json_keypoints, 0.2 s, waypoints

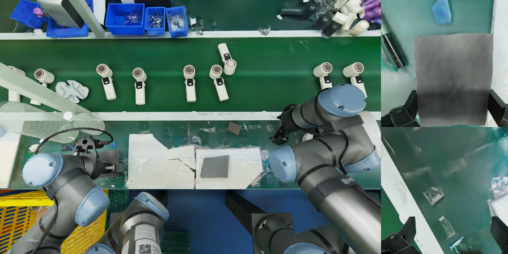R 409 -298 87, 0 0 -100, -91 42 0, 87. L 252 370 50, -1 -1 -100, 6 -100 1, 79. Camera 263 38 739, 23 1 -97, 0 -100 -1
{"right": {"points": [408.9, -297.9, 206.9, 458.3, -320.6, 87.1, 360.7, -275.5, 86.6]}, "left": {"points": [253.0, 370.6, 170.3, 255.3, 320.6, 50.6, 249.3, 419.1, 50.0]}}

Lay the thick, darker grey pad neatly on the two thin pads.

{"right": {"points": [408.8, -298.0, 206.7, 458.1, -320.8, 87.0, 360.5, -275.5, 86.5]}, "left": {"points": [253.8, 317.5, 200.5, 249.2, 288.1, 80.7, 258.4, 345.3, 80.4]}}
